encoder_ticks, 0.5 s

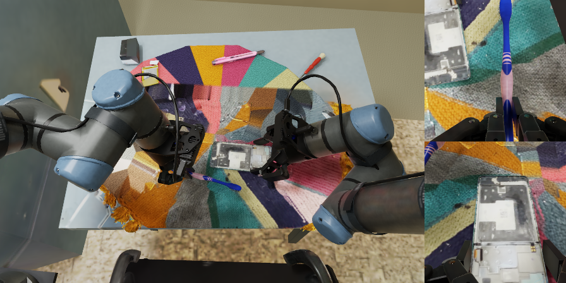R joints -39 -125 -128 21 114 -29, 391 -39 12, 4 69 -73, 100 -5 0, 75. L joints -112 -97 -129 -41 73 80, 322 120 57, -8 -28 -96, -97 22 1, 12. Camera 61 3 765, 44 8 -90, 9 -99 -5
1602,625,591,2284,3342,1717,75,773,939,575,1582,2878,2956,12

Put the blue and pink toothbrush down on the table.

1602,625,591,2284,3342,1717,65,727,865,569,1667,2866,2958,0
